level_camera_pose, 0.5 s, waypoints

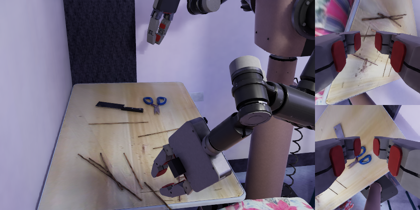R -19 399 1602, -32 95 -2, 56 21 80, 33. L 12 585 788, -39 75 53, -42 -66 62, 37. Camera 659, 0 41 91, 100 0 0
R495600651468595498556521580033 L503646447461575553458434562037

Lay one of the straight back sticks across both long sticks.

R495600651468595498556521580037 L505649446470584546498451587035
